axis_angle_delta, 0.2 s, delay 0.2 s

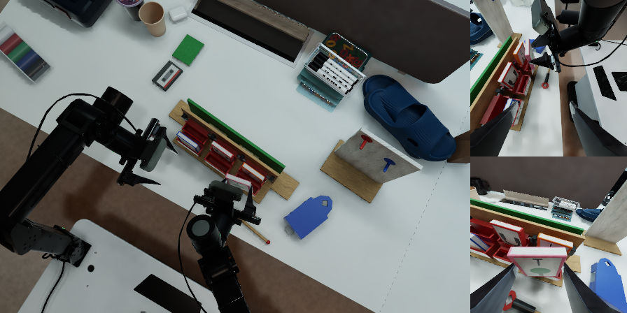R 362 -18 144, 92 9 -37, 15 -98 13, 63. L 309 155 201, 3 -80 -60, -100 -5 2, 82. Camera 248 -73 1126, 17 10 -98, 48 -87 0

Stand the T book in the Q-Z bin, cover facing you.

right position: 1.2 -0.8 -0.3; rotation: -0.07 -0.15 -0.99 10.3; gripper: 5.1
left position: 0.0 0.0 0.0; rotation: -0.72 -0.08 -0.69 0.1; gripper: 8.3
